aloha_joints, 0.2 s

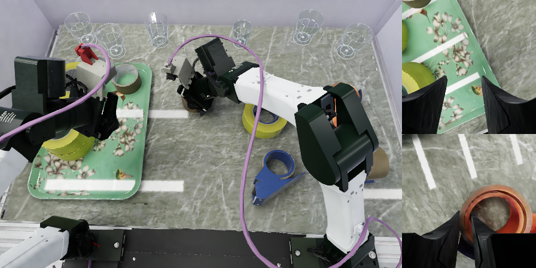R joints 36 127 93 -18 -25 -28, 393 58 48, 18 67 -72, 96 -27 -1, 14. L joints -9 62 54 -42 12 13, 269 237 182, 58 -30 -76, -45 -90 1, 46. Camera -1 2 731, 40 3 -92, 3 -100 -2
[-0.163, 1.085, 0.949, -0.742, 0.218, 0.231, 0.53, 0.629, 2.212, 1.621, -0.323, -0.445, -0.496, 0.16]

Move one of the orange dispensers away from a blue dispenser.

[-0.156, 1.137, 0.901, -0.602, 0.319, 0.281, 0.99, 0.629, 2.203, 1.631, -0.294, -0.457, -0.494, 0.49]
